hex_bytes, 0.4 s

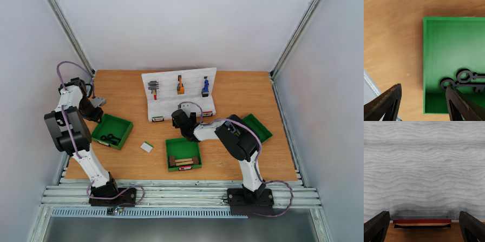R 12 906 566, -9 56 82, 99 1 11, 75. L -428 861 506, 0 100 -1, 94 0 -33, 50. Camera 951, 1 86 50, 100 -1 0

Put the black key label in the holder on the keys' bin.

7FB7FF7FC8008008002DE80080080080080080075F
